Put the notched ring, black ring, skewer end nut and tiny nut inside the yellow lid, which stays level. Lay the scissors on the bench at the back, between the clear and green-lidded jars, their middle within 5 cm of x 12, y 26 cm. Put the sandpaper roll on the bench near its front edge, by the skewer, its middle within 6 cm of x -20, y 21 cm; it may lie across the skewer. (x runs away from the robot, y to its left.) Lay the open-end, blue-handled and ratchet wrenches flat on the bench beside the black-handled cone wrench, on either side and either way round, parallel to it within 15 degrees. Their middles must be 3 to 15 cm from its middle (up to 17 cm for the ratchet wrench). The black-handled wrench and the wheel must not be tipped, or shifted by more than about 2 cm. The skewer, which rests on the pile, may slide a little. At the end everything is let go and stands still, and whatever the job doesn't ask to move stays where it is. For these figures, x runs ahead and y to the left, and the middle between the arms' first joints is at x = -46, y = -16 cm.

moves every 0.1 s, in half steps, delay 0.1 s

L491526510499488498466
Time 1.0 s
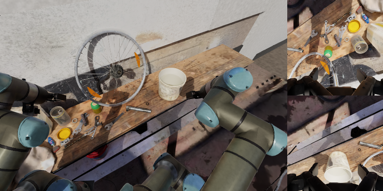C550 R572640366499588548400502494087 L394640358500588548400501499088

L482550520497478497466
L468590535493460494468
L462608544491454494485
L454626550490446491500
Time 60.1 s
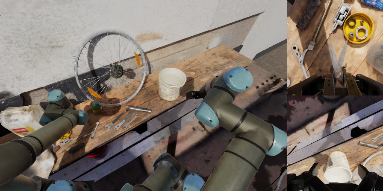C550 R572640366499588548400502494087 L382725378502600508407499536019

L489514625507470496490
L491528609507472496490
L496552571505482497490
L499564543502490499490
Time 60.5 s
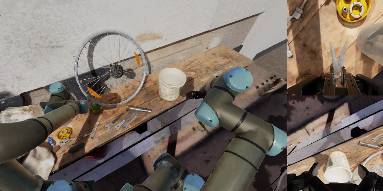C550 R572640366499588548400502494087 L380728397503599513402500522019

L500566515
L499556504
L500532498
L500514498
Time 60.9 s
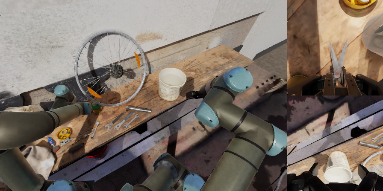C550 R572640366499588548400502494087 L380738400503599513402500519019

hold
hold
L500512498
L500522498
L500520498
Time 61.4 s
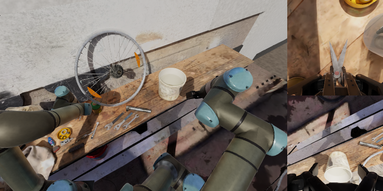C550 R572640366499588548400502494087 L380741400503599513402500519019

L500510498
hold
hold
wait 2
L500500500500502500514
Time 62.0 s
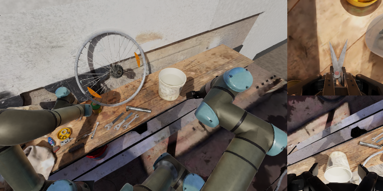C550 R572640366499588548400502494087 L380742400503599513402500519019

L500500500500502500507
L500470500500502500507
L500442500
L523408483498498501500
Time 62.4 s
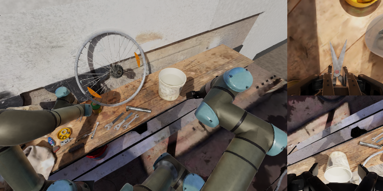C550 R572640366499588548400502494087 L380740400503599513402500520027

L546400464494496500500
L583430434491494502500
L602468416489494501500
L615496405489494503500
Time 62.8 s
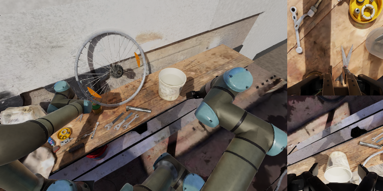C550 R572640366499588548400502494087 L390726392502600509401501517026

L612496407489494501500
L597504417491496502500
L586512429491496502500
L554526456493498502500
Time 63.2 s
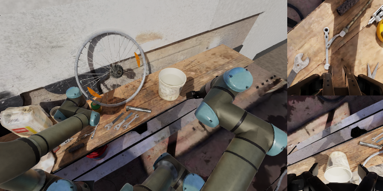C550 R572640366499588548400502494087 L409726376501600502401501514026

L531534475
L506526493
L503512497
hold
